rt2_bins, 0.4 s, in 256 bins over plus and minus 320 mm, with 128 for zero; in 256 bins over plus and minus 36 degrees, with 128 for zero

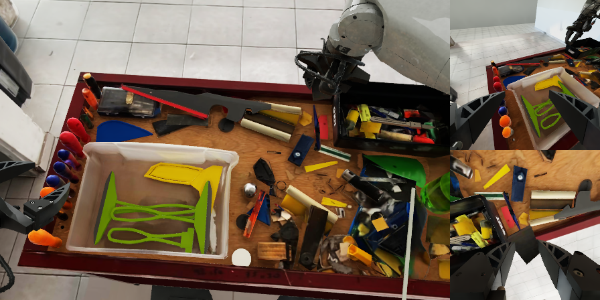R 561 -105 125, 12 5 -99, 29 96 8, 37. L 257 399 222, 72 -35 -60, -41 -91 3, 90. Camera 87 79 745, 42 4 -90, 8 -100 0

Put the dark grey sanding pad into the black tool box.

0 122 77 128 134 130 83 168 128 128 128 128 128 128 0
